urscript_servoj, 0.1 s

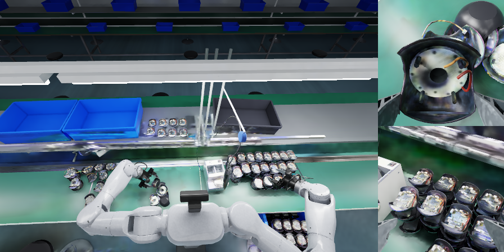R joints -4 41 -3 -99 60 9 62, 256 -502 295, 72 38 -57, 49 -87 4, 82. L joints 73 -16 -56 -98 -6 -34 -69, 309 254 88, -8 -57 -82, -75 57 -33, 66. Camera -112 36 1226, 63 -3 -77, -4 -100 1
servoj([-0.0634, 0.7172, -0.0545, -1.7320, 1.0452, 0.1578, 1.0828]) # right
rq_move(1) # right
servoj([1.2786, -0.2833, -0.9688, -1.7102, -0.1125, -0.5907, -1.2096]) # left
rq_move(51) # left

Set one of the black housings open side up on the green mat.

servoj([1.2713, -0.2571, -0.9792, -1.8194, -0.0692, -0.4871, -1.2026]) # left
rq_move(71) # left
